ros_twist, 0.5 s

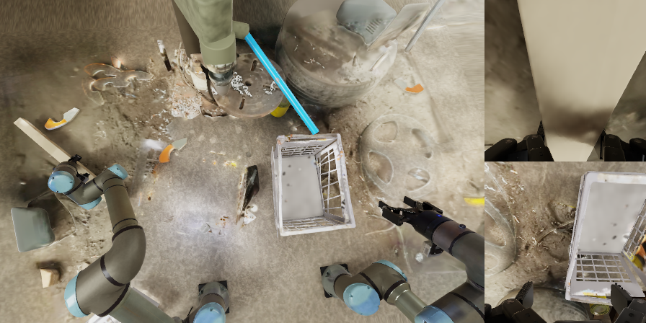R 377 -359 435, 49 2 -87, -3 100 0, 87. L 721 952 67, 46 48 -75, -72 69 0, 50. Camera 425 181 1113, 20 -8 -98, -11 -99 6

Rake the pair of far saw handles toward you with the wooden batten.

right_twist: {linear: {x: 0.000, y: 0.000, z: 0.000}, angular: {x: 0.00, y: 0.00, z: 0.00}}
right_gripper: {position: 0.087}
left_twist: {linear: {x: -0.001, y: 0.001, z: -0.056}, angular: {x: 0.00, y: 0.00, z: 0.00}}
left_gripper: {position: 0.009}
